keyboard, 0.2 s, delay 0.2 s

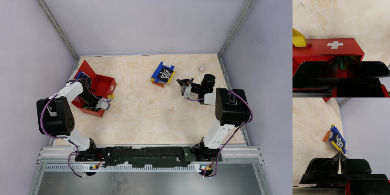R 181 750 532, -89 12 45, 14 -85 50, 0. L -344 826 386, 25 97 -8, -27 -1 -96, 20. Camera 862, -2 88 48, 100 3 0

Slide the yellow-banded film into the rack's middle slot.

R> a4 f6 w10 i8 q2 l2 L> x20
